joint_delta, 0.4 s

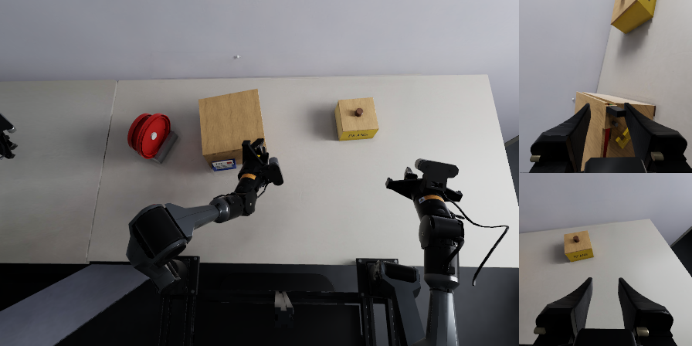R joints -11 46 -35 -1 35 2, 244 -351 253, 74 -16 -65, -21 -98 1, 36. L joints -51 105 -43 -51 -39 95, 356 42 149, 86 -28 -42, -49 -23 -84, 49. Camera -1 1 1031, 30 5 -95, 1 -100 -5

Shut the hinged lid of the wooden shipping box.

R500500500500500500501 L496524478466524564499
